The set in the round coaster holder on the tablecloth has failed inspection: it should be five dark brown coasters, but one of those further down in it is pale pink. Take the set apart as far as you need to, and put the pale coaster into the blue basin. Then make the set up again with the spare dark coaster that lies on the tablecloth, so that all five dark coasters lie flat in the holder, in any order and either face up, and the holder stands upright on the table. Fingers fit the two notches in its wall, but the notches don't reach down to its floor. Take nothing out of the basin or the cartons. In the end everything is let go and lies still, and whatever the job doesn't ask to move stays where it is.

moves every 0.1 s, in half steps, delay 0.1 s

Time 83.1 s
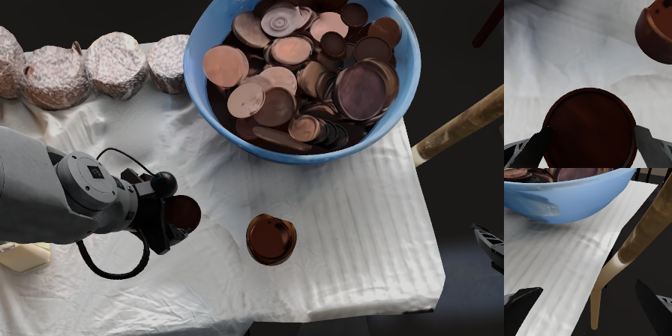C567 R596664307458560568586502551082e578642200 L473686312537590521549500413069e429551279

L565502487500538500490
L562502488500538500490
L565500487500538500490
L565500487500538500490
L565500487500538500490
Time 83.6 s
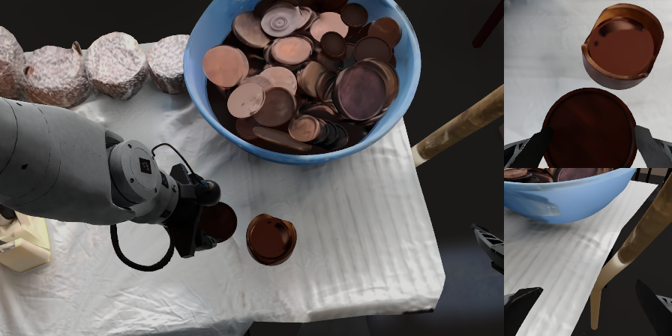C567 R596664307458560568586502551082e578642200 L489686309542591507517500402069e440552284

L563500486500536500490
L558500489500534500490
L538502493500522500490
L531502495500518500490
L532500491500518500490
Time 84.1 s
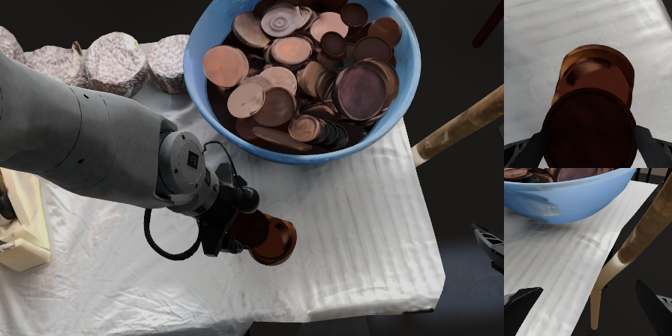C567 R596664307458560568586502551082e578642200 L503686306542591494487500401069e451554287

L531500493500518500490
L525500493500514500490
L520500498500510500490
L511500497500508500490
L509500499500506500490
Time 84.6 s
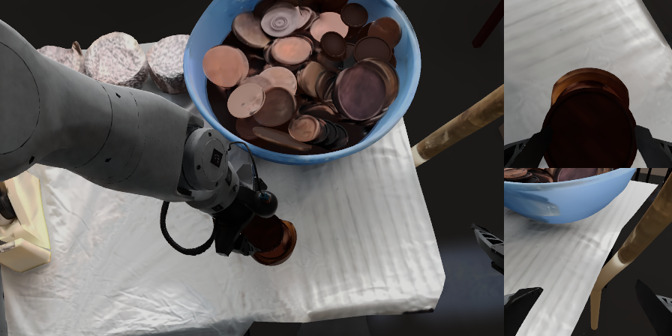C567 R596664307458560568586502551082e578642200 L510686305541591489475500403069e456555288

L509500497500506500490
L514500496500506500490
L512500495498506499490
L511500497500508500490
L509500499500506500490
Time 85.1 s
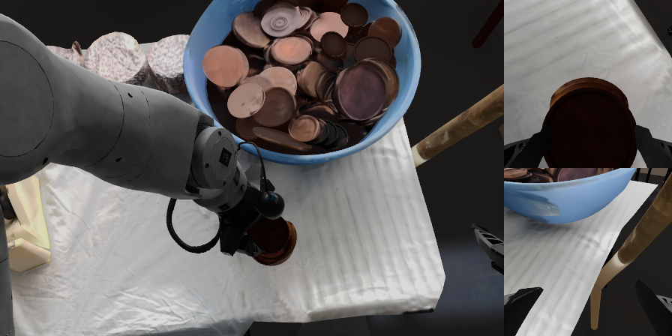C567 R596664307458560568586502551082e578642200 L512686304540591487470500405069e458556288

L507500498
hold
hold
hold
L501508498
L503516499
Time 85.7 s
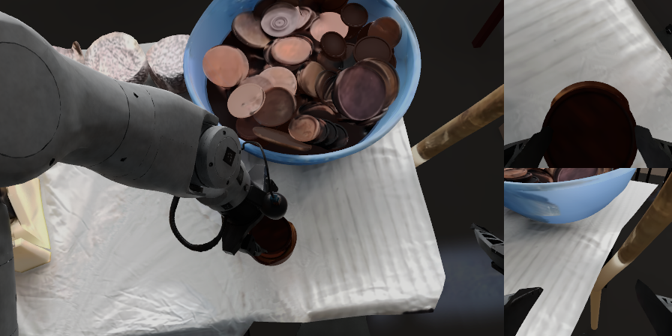C567 R596664307458560568586502551082e578642200 L513686304540591486468500405069e458556289

L501518498
L498510499
L497508501
L497510501
L498512499
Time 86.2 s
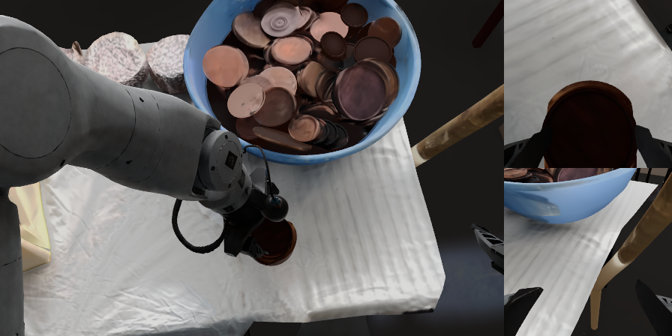C567 R596664307458560568586502551082e578642200 L513689304540591486468500405069e459559290

L498512499
L497512501
L497510501
L498504499
hold
